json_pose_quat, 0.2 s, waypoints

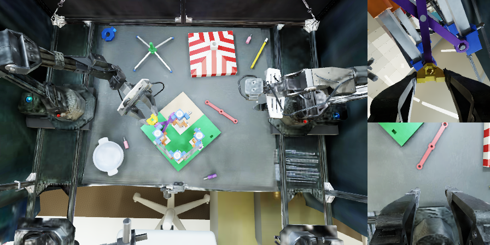R -8 -260 210, 1 33 -94, 100 0 1, 33. L -77 94 223, -72 -69 1, 61 -63 47, 37. Camera -218 -22 935, 18 1 -98, 3 -100 0
{"right": {"position": [-0.008, -0.260, 0.210], "rotation": [0.116, -0.696, -0.698, -0.121], "gripper": 0.033}, "left": {"position": [-0.077, 0.094, 0.223], "rotation": [0.417, 0.699, 0.095, -0.573], "gripper": 0.037}}

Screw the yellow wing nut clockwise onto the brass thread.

{"right": {"gripper": 0.034}, "left": {"position": [-0.077, 0.094, 0.224], "gripper": 0.050}}
